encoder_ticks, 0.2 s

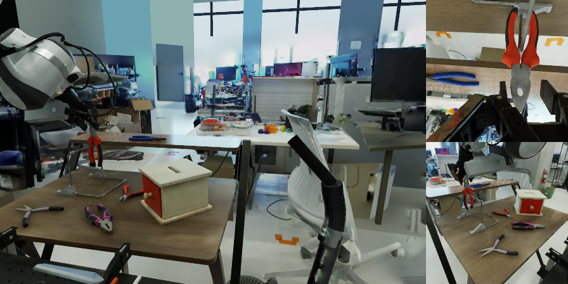R joints 38 35 -24 -105 -57 171 73, 729 232 192, 65 -10 -75, -1 99 -14, 44. Camera -56 -398 373, 94 25 -25, 26 -97 0
2479,2443,1776,852,1403,3997,2878,44

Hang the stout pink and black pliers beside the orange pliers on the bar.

2453,2377,1819,805,1462,3965,2828,44
